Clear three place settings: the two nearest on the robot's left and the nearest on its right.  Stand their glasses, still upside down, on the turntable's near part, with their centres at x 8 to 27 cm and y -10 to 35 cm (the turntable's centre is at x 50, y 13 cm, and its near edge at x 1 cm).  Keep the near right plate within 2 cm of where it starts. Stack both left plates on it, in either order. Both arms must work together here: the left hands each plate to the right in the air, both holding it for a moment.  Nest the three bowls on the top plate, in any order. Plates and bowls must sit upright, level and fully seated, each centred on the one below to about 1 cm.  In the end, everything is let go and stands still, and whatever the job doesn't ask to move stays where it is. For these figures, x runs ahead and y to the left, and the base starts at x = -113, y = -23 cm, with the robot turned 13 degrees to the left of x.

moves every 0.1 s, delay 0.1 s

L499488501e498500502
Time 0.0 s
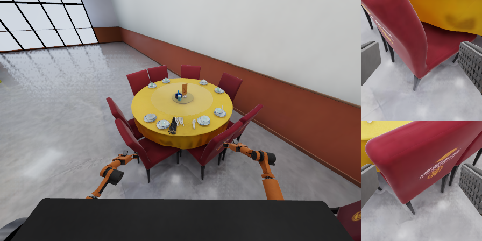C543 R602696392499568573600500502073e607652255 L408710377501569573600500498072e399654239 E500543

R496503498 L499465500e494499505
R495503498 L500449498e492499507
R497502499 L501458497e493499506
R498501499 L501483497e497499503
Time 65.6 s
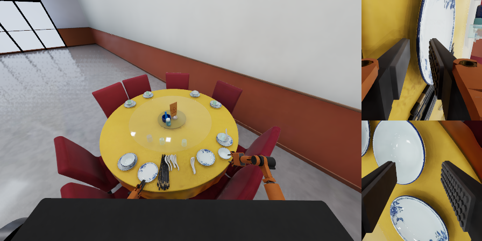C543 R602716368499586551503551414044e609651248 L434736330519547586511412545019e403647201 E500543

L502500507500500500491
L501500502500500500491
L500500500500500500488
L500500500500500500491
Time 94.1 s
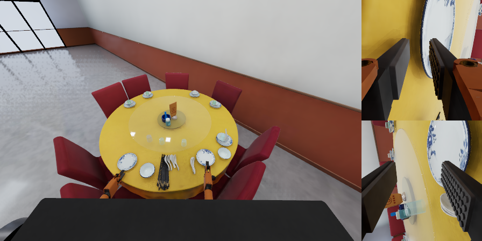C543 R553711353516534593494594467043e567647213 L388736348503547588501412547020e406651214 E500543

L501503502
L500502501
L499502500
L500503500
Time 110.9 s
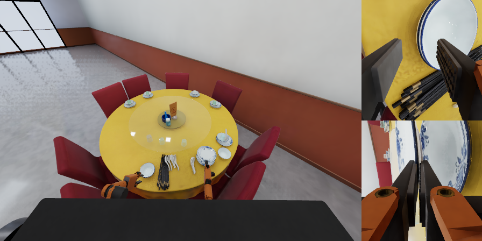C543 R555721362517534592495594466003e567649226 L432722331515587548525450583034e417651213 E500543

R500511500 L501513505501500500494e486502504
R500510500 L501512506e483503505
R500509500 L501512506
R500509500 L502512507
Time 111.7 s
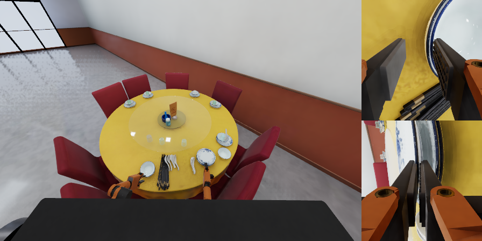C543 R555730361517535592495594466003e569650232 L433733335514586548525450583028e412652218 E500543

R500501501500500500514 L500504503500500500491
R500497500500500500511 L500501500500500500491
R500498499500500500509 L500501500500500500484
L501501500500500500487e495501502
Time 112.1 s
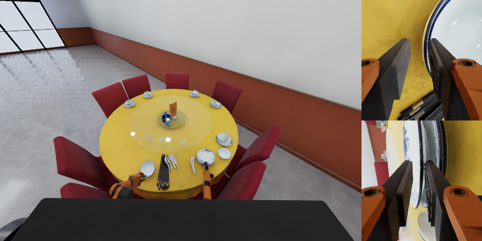C543 R555728363516534593495594467012e569650232 L434733337515586549525449582015e411653219 E500543

R499499494 L500500500500500500489
R498497489
R499498491
R499496491
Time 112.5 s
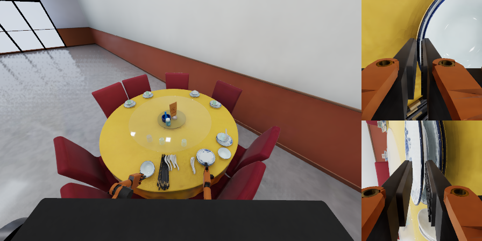C543 R555727360516534593495594467012e569650229 L434733337515586550525448582004e410653220 E500543

R498493490
R498494488e504500486
R499492492500500501524e504500487 L500499499
R500489494500501501524 L500497500e494501502
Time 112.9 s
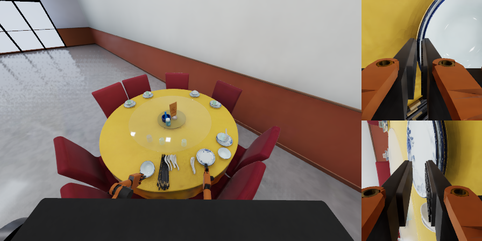C543 R554723356517533593495594467026e568649223 L433733337515586549525449582004e409653220 E500543

R499488495500501500516 L500496500e493501502
R498488495 L500496501
R499488495 L500496501
R499488495 L500495501
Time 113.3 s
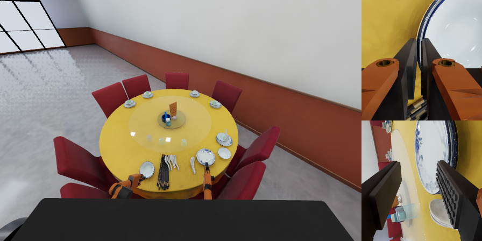C543 R554718354517533593495594467035e567648218 L433732335514587548525450583004e408653219 E500543

R499488495e502499488 L501495501
R499484494e501497485 L501480501
R499480493 L500465501
R499488495 L500472502
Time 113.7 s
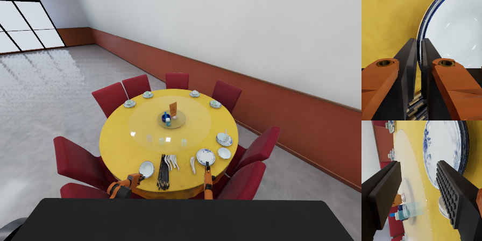C543 R553710352517533593495594467035e567647213 L433724335515587547525450583004e408653219 E500543

R499498498 L501485501
L501490501
L500491501
L500492501
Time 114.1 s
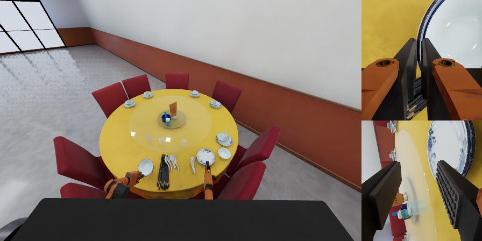C543 R553709352517533593494594468035e566646211 L433720335514587547525450583004e408653219 E500543

L500492501
Re506503500 L500493501
Re507503500 L500494502e495501503
L501494502e495501503
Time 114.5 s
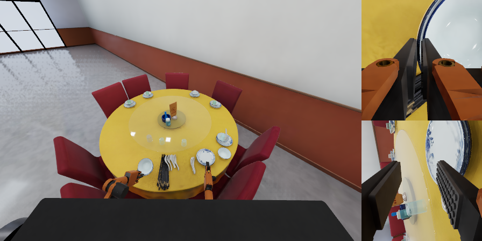C543 R553710351517534593494594467035e567646211 L434717335515587547525450583004e407653219 E500543

L500494501
L500495501
L500496501
L500495501
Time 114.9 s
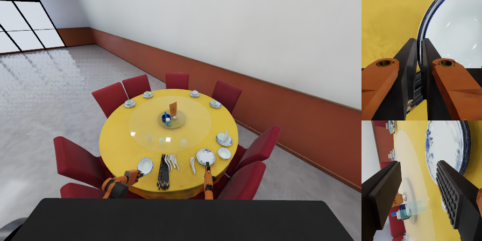C543 R553710351517534593494594467035e567646211 L433715335515587547525450583004e407653220 E500543

L500495502
L501495502
Re506503500 L501495501
Re507503501 L500495501
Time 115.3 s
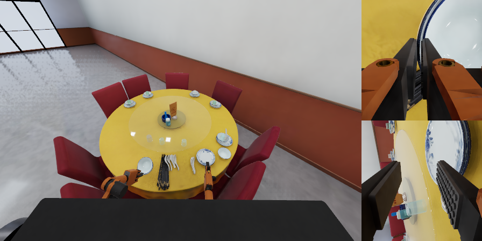C543 R553710351517534593494594467035e568647211 L433713335514587547525450583004e407653220 E500543

L500495501
L501495501
L500497501
L500498502
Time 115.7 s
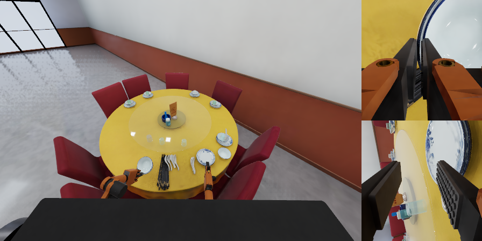C543 R553710351517534593494594467035e569647211 L433712335514587547525450583004e407653220 E500543

L500499502
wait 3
L501505501
L501512500
L500513500
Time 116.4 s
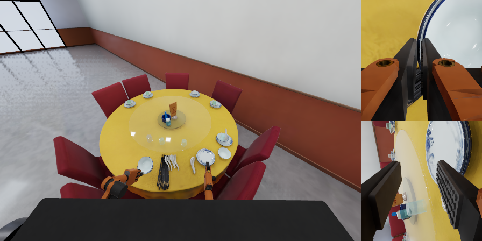C543 R553710351517534593494594467035e569647211 L434714335515587548525450583004e407653220 E500543

L500512500
L500513501
L500514500
L500514500
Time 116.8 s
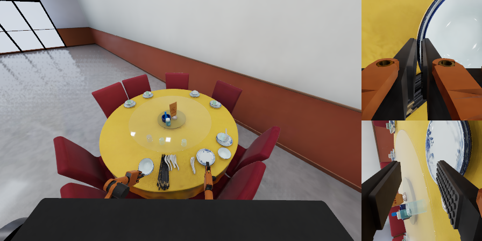C543 R553710351517534593494594467035e569647211 L434719335515587548525450583004e407653220 E500543

L500514500
L500514500
L500513500
L500513501
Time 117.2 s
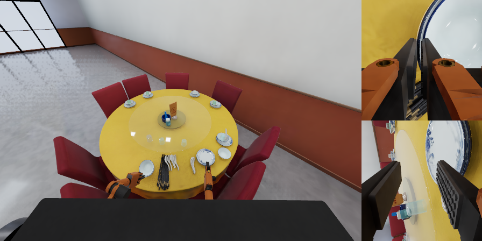C543 R553710351517534593494594467035e569647211 L434725335515587548525450583004e406653219 E500543

L500513501
L500513500
L500513500
L500512501
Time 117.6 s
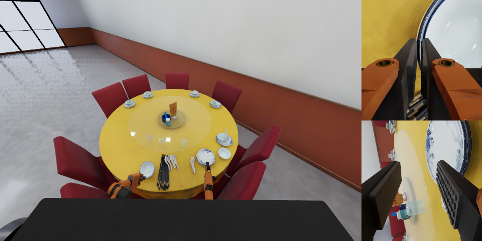C543 R553710351517534593494594467035e569647211 L434731335515587548525450583004e406653220 E500543

L500512501
L500506501500500500533
L500501500500500500533
L499501500500500500526
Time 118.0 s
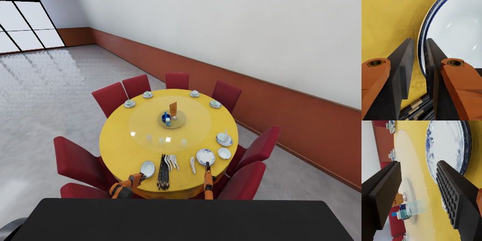C543 R553710351517534593494594467035e569647211 L434733337515586549525449582029e406653220 E500543

L500501500500500500508
hold
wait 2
L499495497
L498490494
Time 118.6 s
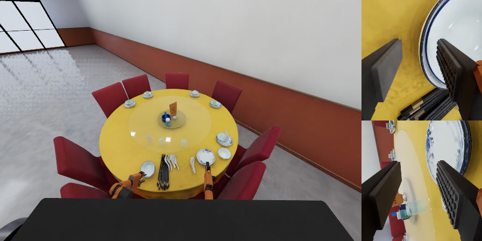C543 R553710351517534593494594467035e569647211 L433731336515586549525449582035e406652219 E500543

L497481489
L496473484
L496479487
L497487491
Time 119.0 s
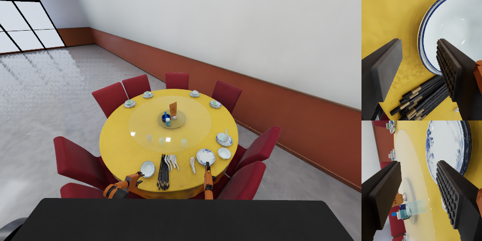C543 R553710351517534593494594467035e569647211 L432723332515586549525449582035e405652215 E500543

L499494495
L500499498
hold
hold
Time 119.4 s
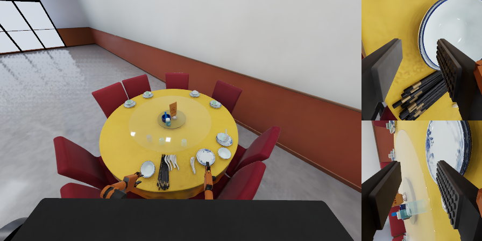C543 R553710351517534593494594467035e569647211 L432721331515586549525449582035e405651214 E500543

hold
L502499506499500500491
L504498511497500501491
L504496514497499501482
L503496510499500500483
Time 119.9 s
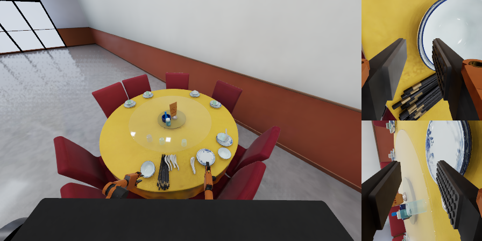C543 R553710351517534593494594467035e569647211 L433721333513588546525452584022e406652219 E500543

L503498509498500500485
L504498511497500501491
L505496514498500501500
L505495514498500500500
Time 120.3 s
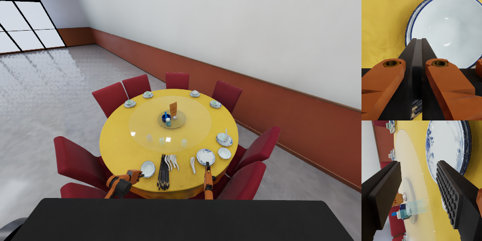C543 R553710351517534593494594467035e569647211 L434720337513590543526455586000e408654226 E500543

L505496514497500501500
L505496514497500501500
L505496514497500501500
L503498510
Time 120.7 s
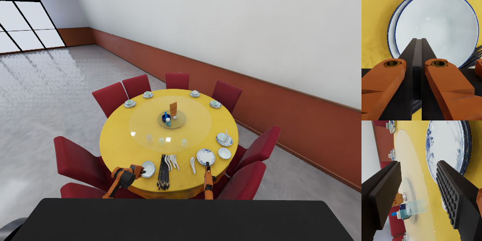C543 R553710351517534593494594467035e569647211 L436719343511592538527460588000e410654235 E500543

L504498510499500500500e496500516
L504497511498500500500e496499521
L503497512497500501500
L505496514497500501500
